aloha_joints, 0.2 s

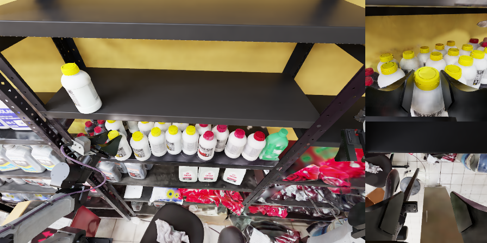R joints -36 98 124 -93 -16 -33, 275 -563 195, 46 1 -89, 1 -100 -1, 87. L joints -7 64 21 66 18 -6, 345 304 181, 84 -40 37, -43 -90 -2, 47. Camera -49 9 703, 68 3 -74, 5 -100 0
[-0.115, 1.123, 0.362, 1.155, 0.311, -0.108, 0.54, -0.628, 1.716, 2.157, -1.624, -0.286, -0.580, 1.00]

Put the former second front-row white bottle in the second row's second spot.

[-0.092, 1.193, 0.358, 1.212, 0.307, -0.110, 0.03, -0.628, 1.716, 2.157, -1.624, -0.286, -0.580, 1.00]
